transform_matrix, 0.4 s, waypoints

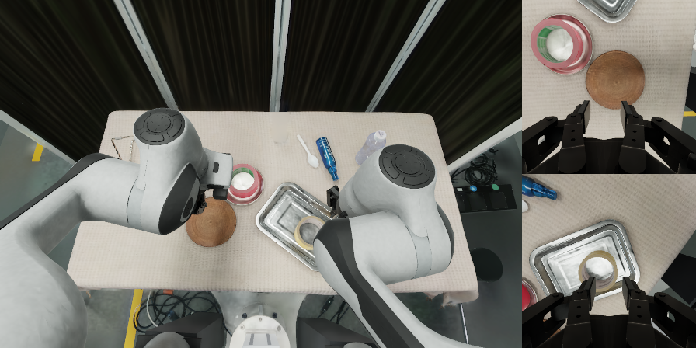R 347 -168 212, 1 -1 -100, -82 -57 0, 32. L 396 167 207, 2 1 -100, -100 1 -2, 36. Camera 187 15 865, 38 2 -92, 5 -100 0
right matrix: 0.568 -0.823 0.008 0.347 -0.823 -0.568 -0.010 -0.168 0.013 -0.001 -1.000 0.212; gripper: 0.032
left matrix: -0.013 -1.000 0.017 0.396 -1.000 0.013 0.008 0.167 -0.008 -0.017 -1.000 0.207; gripper: 0.036

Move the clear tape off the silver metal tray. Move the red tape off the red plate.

right matrix: 0.852 -0.524 -0.002 0.362 -0.524 -0.852 0.003 -0.107 -0.004 -0.001 -1.000 0.135
left matrix: 0.010 -1.000 -0.003 0.451 -1.000 -0.010 -0.001 0.100 0.001 0.003 -1.000 0.127
